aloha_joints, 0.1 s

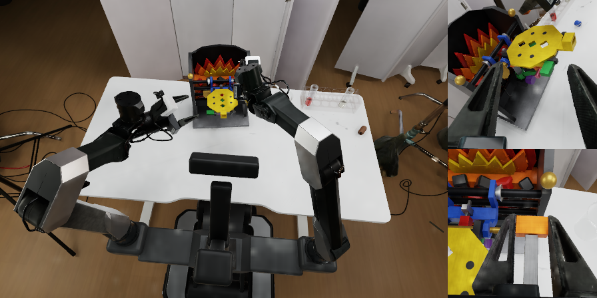R joints 40 123 -112 24 -26 17, 453 -47 277, 86 13 -50, 15 -99 0, 28. L joints -22 83 -46 -24 -27 27, 307 121 315, 63 -76 -18, -75 -54 -38, 58. Camera -163 -15 902, 50 3 -87, 8 -100 1
[-0.385, 1.441, -0.805, -0.421, -0.475, 0.479, 0.61, 0.703, 2.139, -1.961, 0.423, -0.452, 0.302, 0.29]

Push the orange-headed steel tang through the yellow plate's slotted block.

[-0.385, 1.441, -0.805, -0.421, -0.475, 0.479, 0.62, 0.770, 2.212, -2.102, 0.500, -0.490, 0.326, 0.00]
